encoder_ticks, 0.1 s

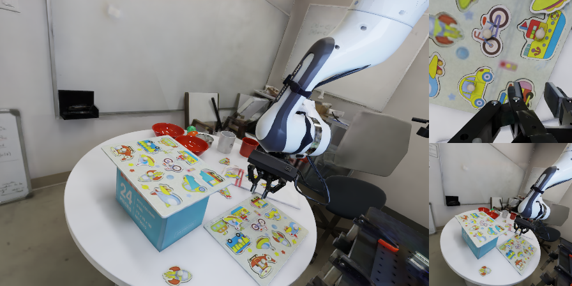R joints 5 39 -9 -134 35 172 38, 470 -83 75, 2 -1 -100, 96 27 2, 32. Camera 254 499 485, 56 -72 -42, -69 -68 24
2101,2497,1950,529,2445,4009,2482,32

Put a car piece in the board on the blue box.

2123,2533,1896,625,2414,3918,2533,31
